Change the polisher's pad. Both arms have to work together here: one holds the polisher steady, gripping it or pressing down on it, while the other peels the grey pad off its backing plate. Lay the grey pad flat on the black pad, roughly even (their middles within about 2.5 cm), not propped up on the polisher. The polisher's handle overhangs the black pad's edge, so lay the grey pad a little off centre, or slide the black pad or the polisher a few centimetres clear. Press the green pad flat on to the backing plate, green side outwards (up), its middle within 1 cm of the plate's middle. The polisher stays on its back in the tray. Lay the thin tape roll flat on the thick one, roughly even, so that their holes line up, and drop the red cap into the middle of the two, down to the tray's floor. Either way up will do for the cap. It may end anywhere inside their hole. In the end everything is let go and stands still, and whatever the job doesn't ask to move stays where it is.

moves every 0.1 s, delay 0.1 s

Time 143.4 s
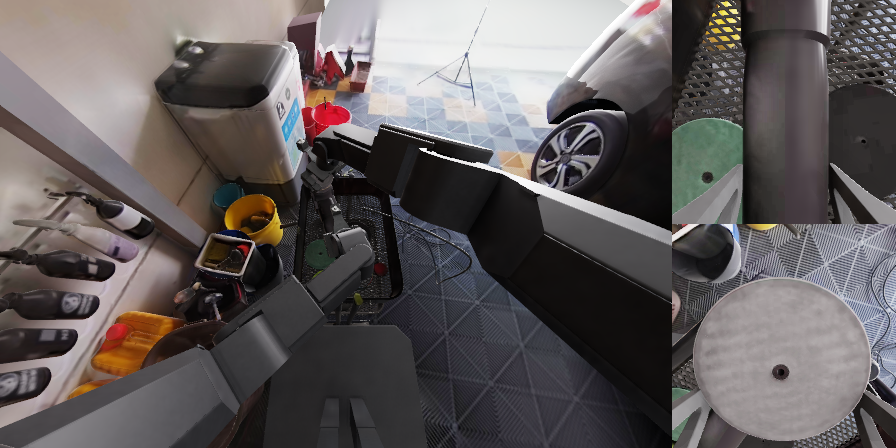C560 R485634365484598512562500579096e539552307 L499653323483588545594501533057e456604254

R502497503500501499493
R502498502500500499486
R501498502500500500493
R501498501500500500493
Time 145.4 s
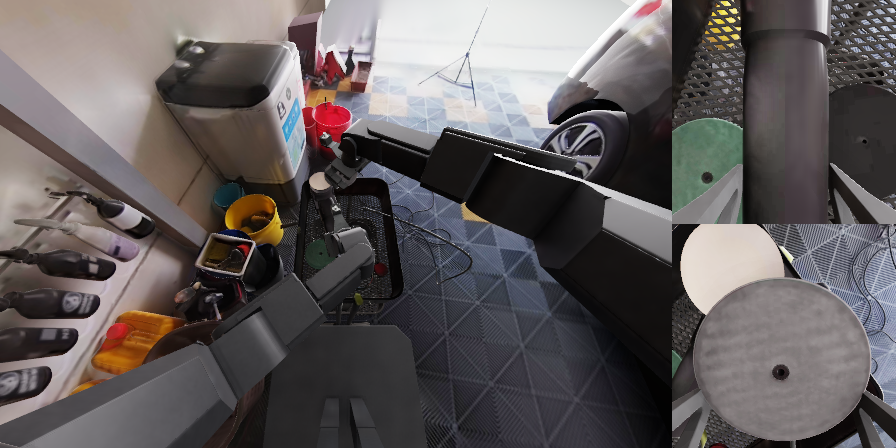C560 R506626362489598516562494578096e569555306 L499653323484588545594501533057e456603256

R526504488498499503490 L504500501500496500490
R532506485497498503490 L508499502500495500490
R529507490 L508498502499495499490
R523504491e523507488 L508498502499495499490
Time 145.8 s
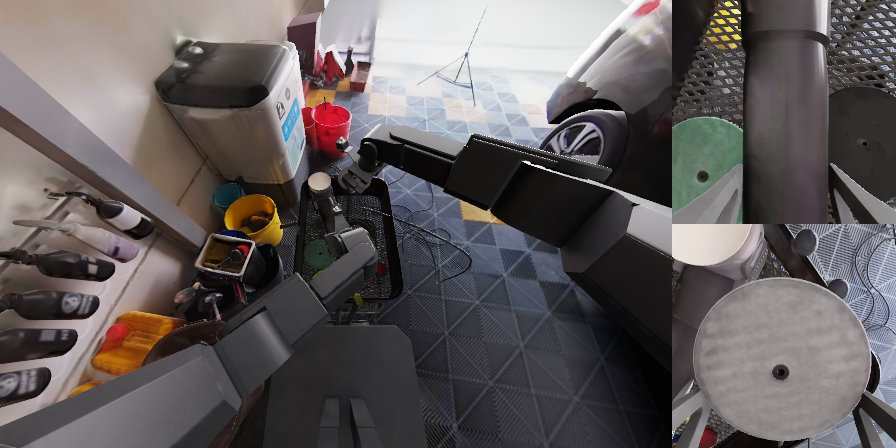C560 R517628359487598514562497579096e579556303 L499654324481587545593501537057e458603256

R517502490e520507488 L507498502499496499490
R515503489499499503490 L507498503499496499490
R520504492 L507498503499496499490
R519502495 L506498503499497499490
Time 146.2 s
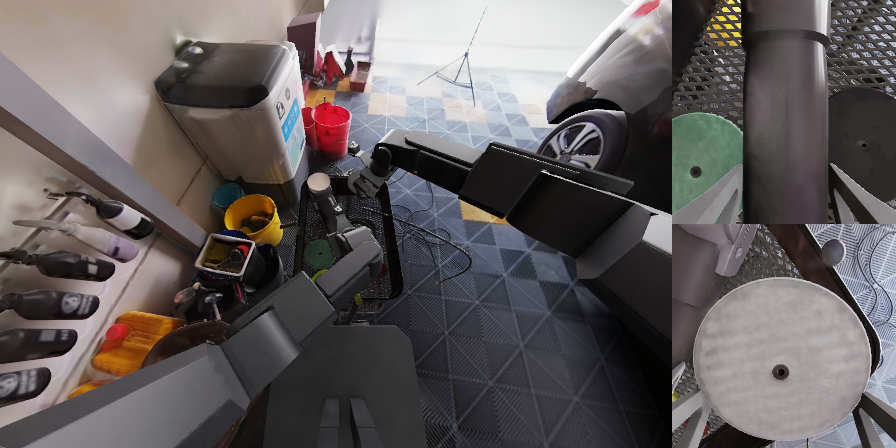C560 R523630357486598513561498579096e585558300 L501654324479587544591501541057e461603256

R511501494 L505497502499497498490
R507501493499499502490 L505497502
R507502493 L505497503e505496506
R506501495 L505498502
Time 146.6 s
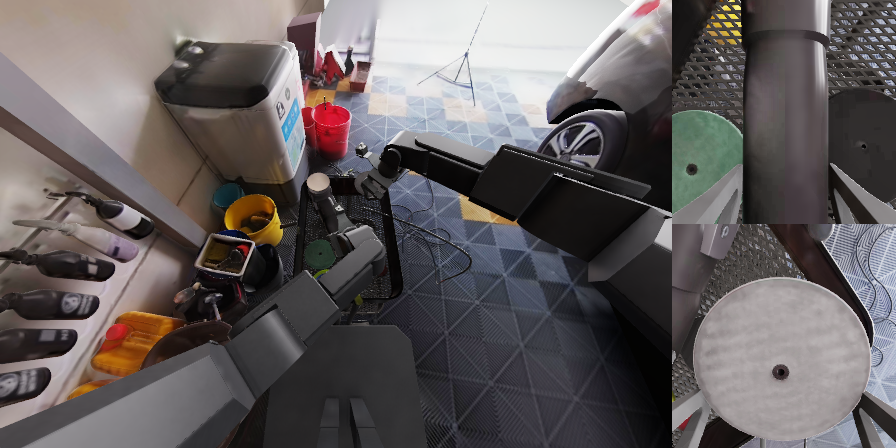C560 R528630356485598513561499579096e589558299 L501654324479587544590501543057e462602256

R504500495 L507497503499497500490
R501499496e503501497 L507498503499497500490e509495508
R500500496e503501498 L506498503e504494510
R501501496e502501498 L504497502e499494510
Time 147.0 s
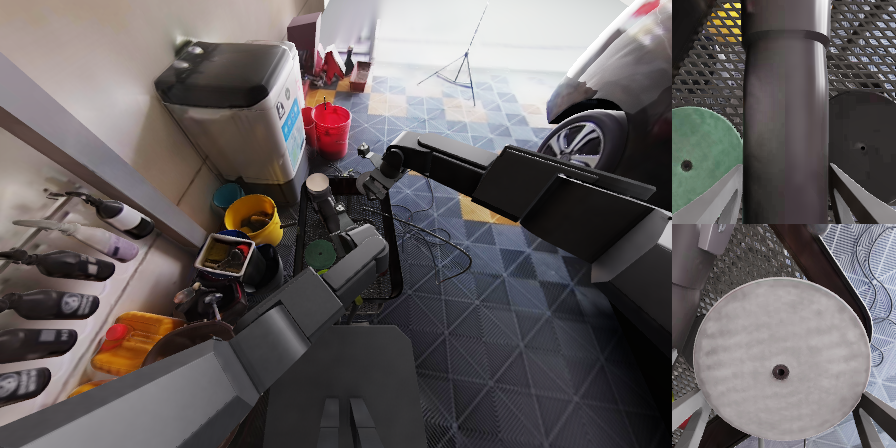C560 R529630356485598513562499579096e590558298 L502654325477588543589500546057e464602258

R502501496 L505498502500498500490
R502500496e502500498 L505498503e505495506
R502499498e501499499 L505499501e503495508
Re500499500 L504497502e500494510
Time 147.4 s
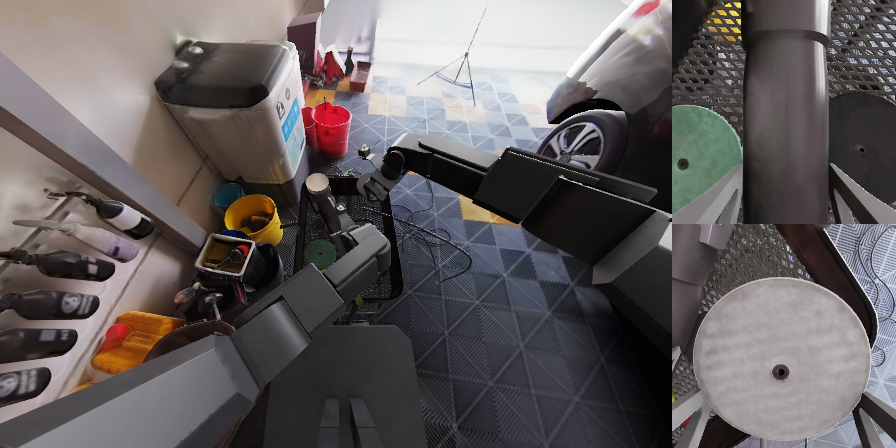C560 R529631355485598512561500579096e590559298 L503654325476587543588500548057e464601260

L505497502499499500490
L505498502
L505498502
L504498502
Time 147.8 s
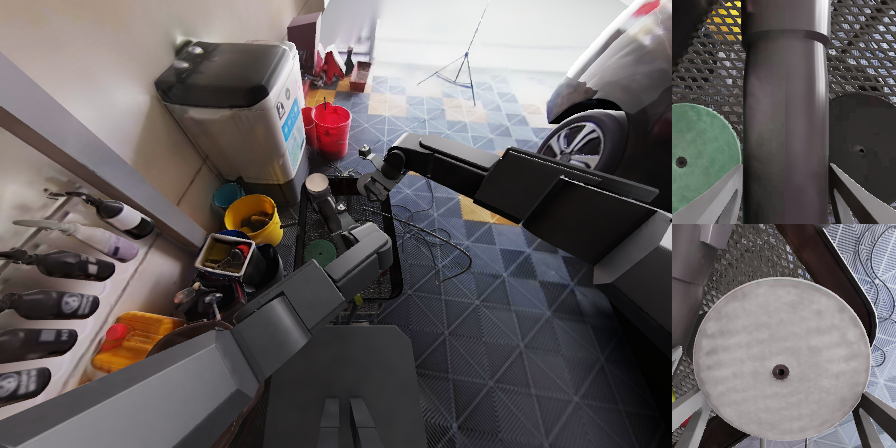C560 R529631355484598512561500579096e591558298 L503654325476587542587501549057e464600262

L504497502
L504497502
L504498501
L503498501
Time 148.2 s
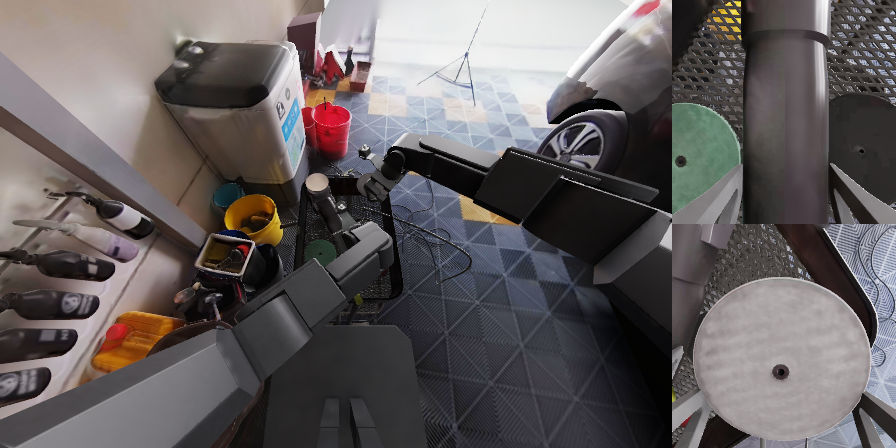C560 R529631355484598512561500579096e591558298 L504654326475588542587501549057e465600262

L502498501
L502498501
L502498501
L502498501
L502498501
L502498500
L502498500500500500540
L501498500501500500540
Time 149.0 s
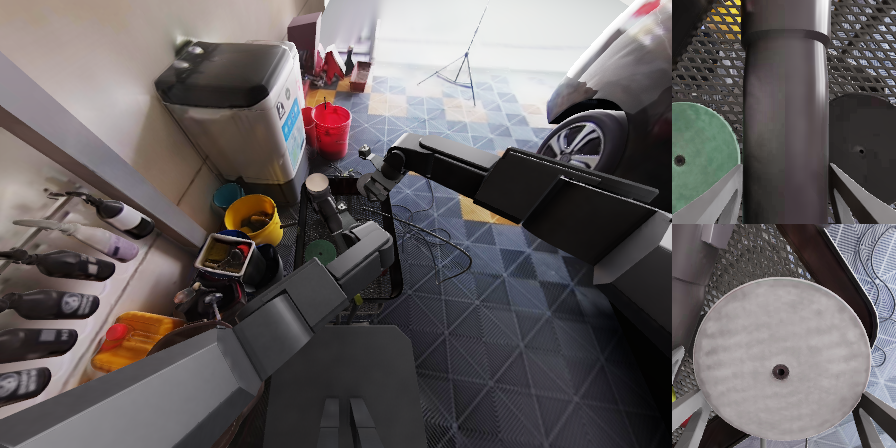C560 R529631355484598512561500579096e591559298 L504654326475588541587501550062e465599262

L501498499500500500533
L501501496499500500513
L500500497
L500500497
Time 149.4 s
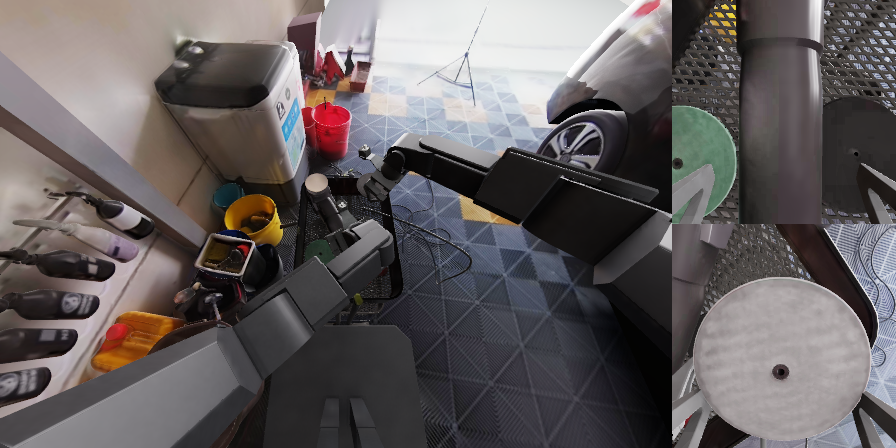C560 R529631355484598512561500579096e591559298 L504653327476588542587501550099e465599264

L500500497
L500501497
L502481495497508502500
L504461492494515503500
L494451509501521505500
L486455516503520505500e462465549
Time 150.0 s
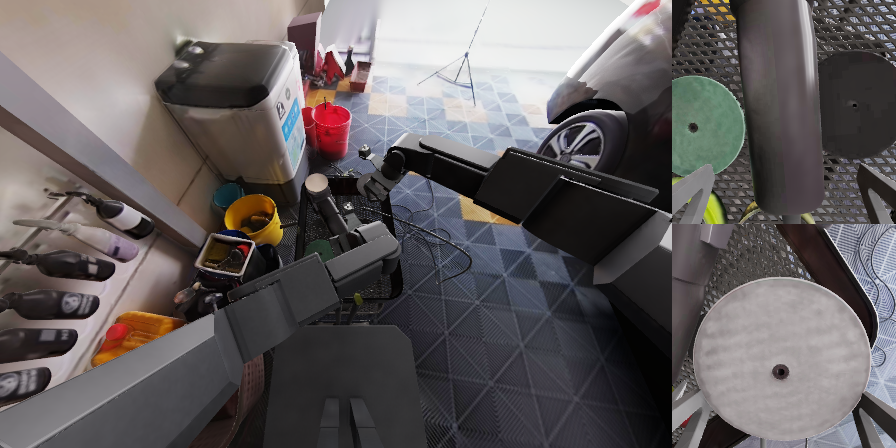C560 R529631355484598512561500579096e591559298 L507647320480592534592506538099e460595271

L485473504498519505500e468474529
L487488496494519504500
L482491499495518505500
L479488504496517504500
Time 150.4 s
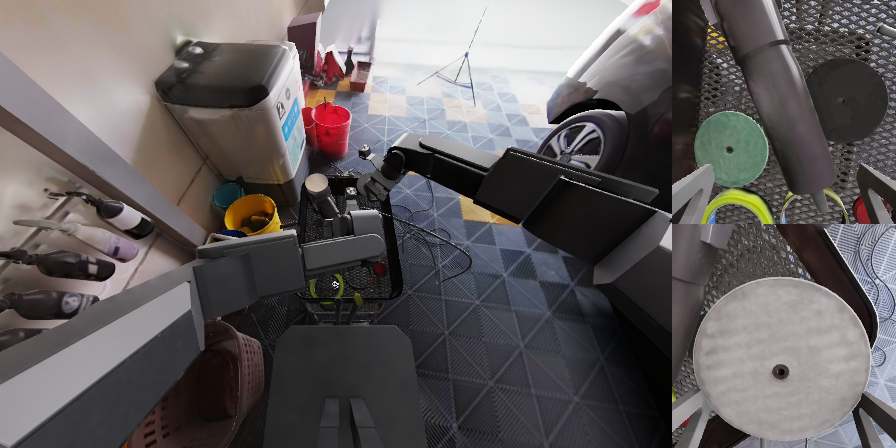C560 R529631355484598512561500579096e591559298 L503638321484593535599512512099e448585284

L479487504496517504500
L479489500495517504500
L479490500495517504500
L479489501495516504500e472470516
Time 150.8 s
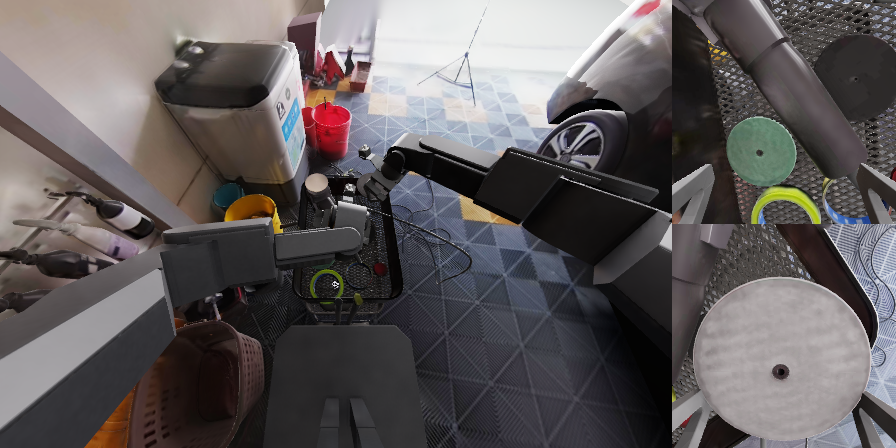C560 R529631355484598512561500579095e591559298 L497635321488595530597517485099e437578288

L478489501494516504500e474466518
L479486506497518505500
L480490502495516504500
L480494498494517505500
